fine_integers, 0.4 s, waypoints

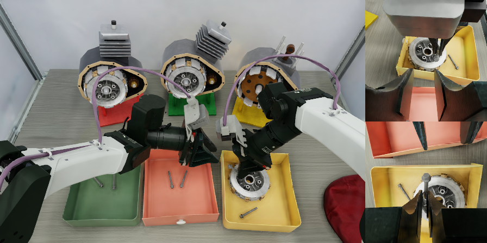R 305 -147 105, -13 60 -79, 98 -6 -20, 4. L 333 -74 145, 3 -97 -22, -99 -6 15, 31. Camera 4 0 709, 60 1 -80, 2 -100 0
30508,-14656,10458,-19026,-16800,-4265,417,33323,-7391,14525,14730,-12255,10129,3074

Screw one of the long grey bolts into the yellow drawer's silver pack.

32480,-12797,11963,-17447,-16746,-5585,0,33350,-7224,14503,14822,-12213,10086,3066
